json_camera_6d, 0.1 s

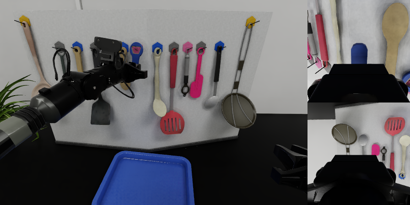R 282 104 329, 2 -24 97, -100 -2 1, 30. L -68 -119 530, 40 -37 84, -92 -19 35, 29. Camera 549, 0 -90 -43
{"right": {"position": [0.282, 0.104, 0.329], "rotation": [-0.020, 0.969, 0.244, -1.000, -0.024, 0.011], "gripper": 0.030}, "left": {"position": [-0.068, -0.119, 0.530], "rotation": [-0.024, 0.909, 0.415, -0.917, -0.186, 0.354], "gripper": 0.029}}

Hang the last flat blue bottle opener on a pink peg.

{"right": {"position": [0.282, 0.104, 0.329], "rotation": [-0.022, 0.969, 0.245, -1.000, -0.025, 0.010], "gripper": 0.031}, "left": {"position": [-0.070, -0.124, 0.542], "rotation": [-0.011, 0.907, 0.421, -0.920, -0.174, 0.351], "gripper": 0.000}}
